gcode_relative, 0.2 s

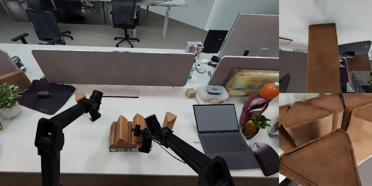R 335 -84 124, 46 41 -79, -4 89 45, 61. L 524 287 122, 54 54 -65, -70 72 1, 87. Camera -72 -56 878, 69 -2 -72, 1 -100 3

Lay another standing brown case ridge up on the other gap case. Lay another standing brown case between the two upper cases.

T1 G91 G1 X0.0 Y-0.2 Z-1.2 A0.0 B0.0 C0.0 S42.5
T2 G91 G1 X0.0 Y0.0 Z0.0 A0.0 B0.0 C0.0 S87.8
